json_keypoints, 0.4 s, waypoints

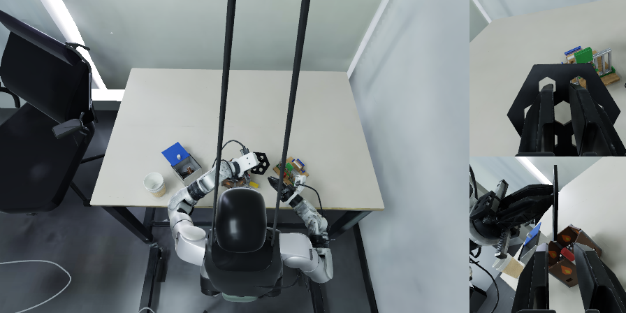R 274 -112 127, 73 69 2, 49 -50 -72, 18. L 332 -74 159, 46 -82 -33, -88 -36 -32, 12. Camera -163 33 1019, 51 -1 -86, 1 -100 2
{"right": {"points": [186.1, -194.7, 124.1, 264.2, -103.0, 140.5, 282.8, -121.9, 113.2]}, "left": {"points": [276.9, 24.5, 198.4, 318.0, -80.1, 153.5, 345.7, -68.8, 163.7]}}

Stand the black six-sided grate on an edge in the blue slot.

{"right": {"points": [217.2, -148.9, 116.4, 298.3, -60.8, 136.9, 316.5, -79.3, 109.3]}, "left": {"points": [276.8, 24.5, 198.2, 323.0, -78.1, 155.3, 340.5, -71.0, 161.8]}}
